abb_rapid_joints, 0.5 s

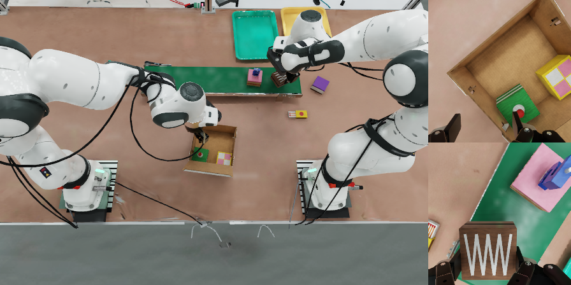R joints -10 3 31 -141 -4 144 -94, 443 -352 135, -2 1 -100, 89 47 -1, 67. L joints -47 8 -24 -136 4 142 -28, 151 52 129, -2 2 -100, -73 -69 0, 70. Camera -224 -12 1124, 33 -2 -95, -1 -100 1
T_ROB_R: MoveAbsJ [-9.7,3.3,30.6,-141.1,-3.8,144.1,-93.6], vmax, fine, tool0;
T_ROB_R: g_MoveTo 67.1;
T_ROB_L: MoveAbsJ [-47.2,8.0,-24.3,-135.7,3.9,141.6,-27.8], vmax, fine, tool0;
T_ROB_L: g_MoveTo 69.8;

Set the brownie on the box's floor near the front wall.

T_ROB_R: MoveAbsJ [-8.4,-3.7,34.0,-142.2,0.7,139.4,-81.2], vmax, fine, tool0;
T_ROB_R: g_MoveTo 51.7;
T_ROB_L: MoveAbsJ [-43.3,0.7,-21.8,-146.9,-0.2,147.8,-24.9], vmax, fine, tool0;
T_ROB_L: g_MoveTo 69.2;
